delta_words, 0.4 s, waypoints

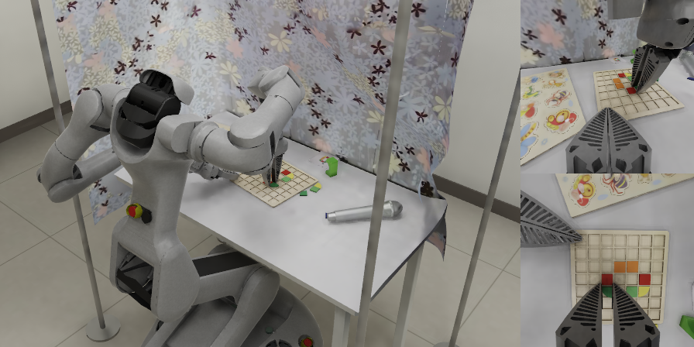R 37 1211 1728, 0 100 0, 73 0 69, 22. L -86 1215 1760, 67 61 42, 53 0 -85, 0. Camera 1234, 0 56 83, 100 0 0

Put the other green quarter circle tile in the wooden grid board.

R tipaway 0 open 15 L right 0
